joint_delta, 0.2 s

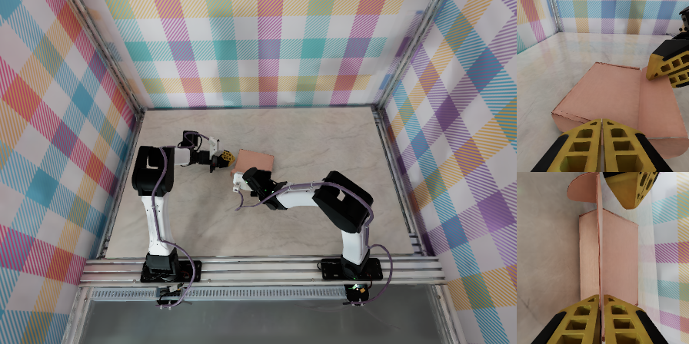R joints 53 110 57 10 29 -47, 347 13 59, 77 20 -61, 64 -16 75, 1. L joints -5 128 73 -3 73 56, 424 110 61, 7 -97 -25, -100 -8 2, 0. Camera -162 0 963, 50 0 -86, -1 -100 -1

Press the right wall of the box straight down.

R500500500500500500499 L498487455574492457500
